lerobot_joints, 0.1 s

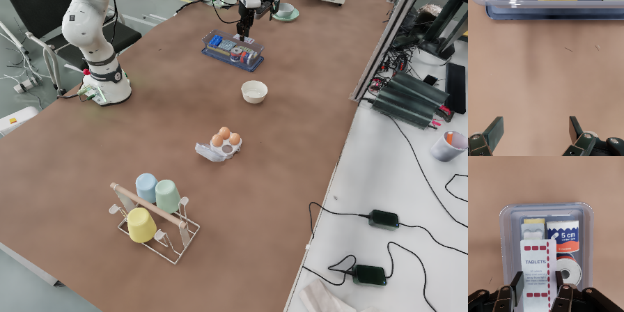R joints 32 31 25 -100 -15 128 66, 376 15 124, -1 1 -100, -4 -100 -1, 43. L joints 18 5 -56 -139 6 141 50, 385 232 130, -2 0 -100, -100 3 2, 80. Camera 884 -1138 848, -24 54 -81, 89 46 4
{"right_j1.pos": 32.2, "right_j2.pos": 31.1, "right_j3.pos": 25.0, "right_j4.pos": -100.0, "right_j5.pos": -14.9, "right_j6.pos": 127.8, "right_j7.pos": 66.1, "right_grip.pos": 49, "left_j1.pos": 18.3, "left_j2.pos": 4.8, "left_j3.pos": -55.9, "left_j4.pos": -138.8, "left_j5.pos": 5.9, "left_j6.pos": 140.9, "left_j7.pos": 50.1, "left_grip.pos": 91}

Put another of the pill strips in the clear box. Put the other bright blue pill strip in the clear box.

{"right_j1.pos": 33.9, "right_j2.pos": 36.2, "right_j3.pos": 23.5, "right_j4.pos": -96.8, "right_j5.pos": -17.1, "right_j6.pos": 129.1, "right_j7.pos": 67.0, "right_grip.pos": 3, "left_j1.pos": 20.1, "left_j2.pos": 1.1, "left_j3.pos": -55.9, "left_j4.pos": -141.2, "left_j5.pos": 2.2, "left_j6.pos": 141.7, "left_j7.pos": 54.7, "left_grip.pos": 91}
